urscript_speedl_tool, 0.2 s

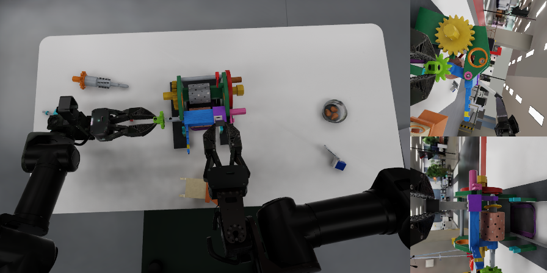R 29 613 127, -7 42 91, -100 1 -8, 20. L -154 748 171, 100 1 8, 8 -25 -97, 19. Camera 867, -1 99 17, 100 1 0

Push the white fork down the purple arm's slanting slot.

speedl(in_tool([0.004, 0.001, 0.009, 0.00, 0.00, 0.00]), a=5) # right
rq_move(233) # right
speedl(in_tool([0.000, 0.000, 0.000, 0.00, 0.00, 0.00]), a=5) # left
rq_move(238) # left
